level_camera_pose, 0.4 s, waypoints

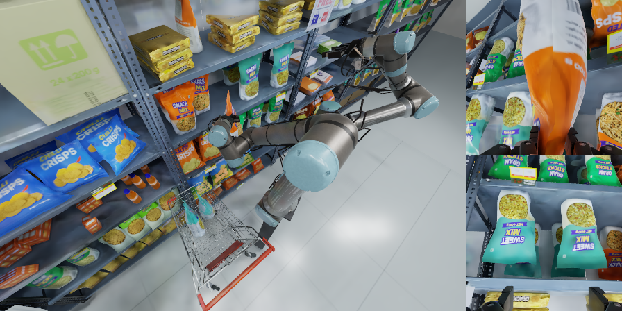R 470 451 971, -60 42 68, -75 1 -66, 79. L -26 678 755, 12 45 89, -98 17 4, 31. Camera 844, 0 81 59, 100 0 0
R617613493440542568425501434079 L493670439512545589402517504031

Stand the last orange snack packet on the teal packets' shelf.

R617613493440542568425501434080 L507649455529532590406493533000
